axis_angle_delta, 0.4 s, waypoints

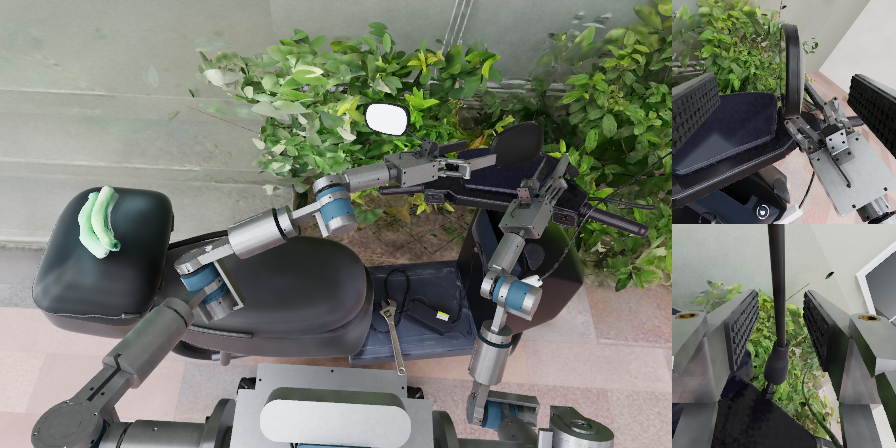R 647 -496 1162, 86 -50 7, -38 -54 75, 32. L 611 -294 1231, 40 -91 -13, -76 -41 51, 87. Camera 18 3 1984, 47 1 -89, 5 -100 2

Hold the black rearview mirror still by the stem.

right position: -0.9 -1.5 -1.8; rotation: 0.87 -0.16 -0.47 13.4; gripper: 3.0
left position: 0.8 -2.1 -0.6; rotation: -0.29 0.95 0.10 0.7; gripper: 7.3
